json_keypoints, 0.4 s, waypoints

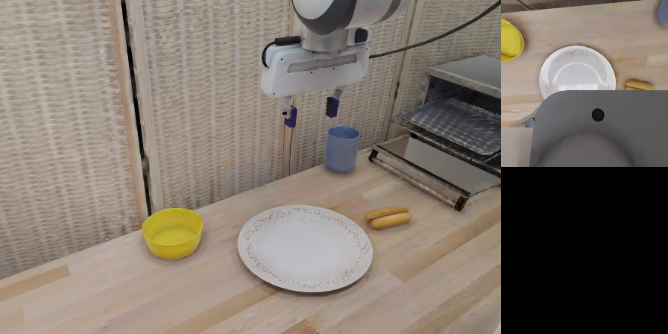R 444 38 269, 3 1 -100, -6 -100 -1, 80. Camera -91 517 566, 73 -47 -50, -54 -84 1
{"arm": {"points": [441.2, 37.0, 389.2, 447.5, 87.9, 269.7, 441.4, -12.1, 268.7]}}

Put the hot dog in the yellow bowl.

{"arm": {"points": [420.5, -23.8, 323.5, 401.4, 23.2, 203.8, 443.2, -67.9, 203.3]}}
